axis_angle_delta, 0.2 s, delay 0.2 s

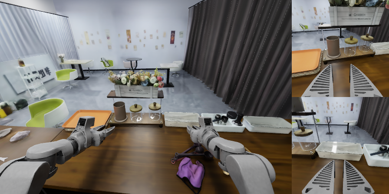R 598 -240 115, 89 0 -46, 0 -100 0, 26. L 558 240 160, 87 -23 -44, -26 -97 0, 52. Base. Camera 55 22 609, 89 1 -46, 0 -100 -2

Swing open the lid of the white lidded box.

right position: 0.0 0.0 0.0; rotation: -0.18 0.92 0.35 0.1; gripper: 2.7
left position: 0.0 0.0 0.0; rotation: 0.75 -0.35 0.57 0.1; gripper: 5.2
base: 1.6 -0.7 0.0
